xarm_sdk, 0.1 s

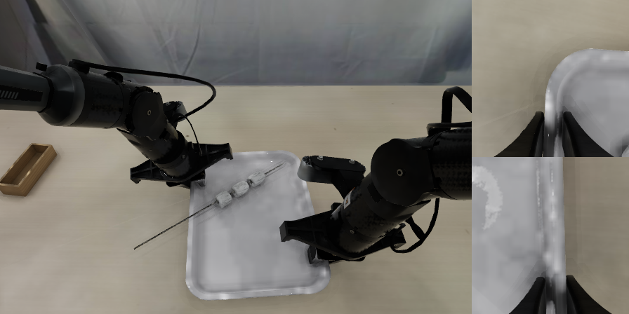R 225 -120 55, 13 24 -96, 8 -97 -23, 14. L 366 76 55, 31 -19 -93, 11 -97 23, 14. Camera -11 -10 491, 71 2 -71, 2 -100 -2
right.set_servo_cartesian([225.4, -120.3, 55.3, -166.4, -8.1, 2.6])
right.set_gripper_position(119)
left.set_servo_cartesian([366.5, 75.8, 55.4, 165.9, -16.2, 10.4])
left.set_gripper_position(116)

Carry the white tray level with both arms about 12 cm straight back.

right.set_servo_cartesian([228.4, -119.2, 88.6, -166.5, -8.6, 3.1])
right.set_gripper_position(0)
left.set_servo_cartesian([368.5, 74.8, 89.8, 166.0, -16.6, 10.3])
left.set_gripper_position(0)
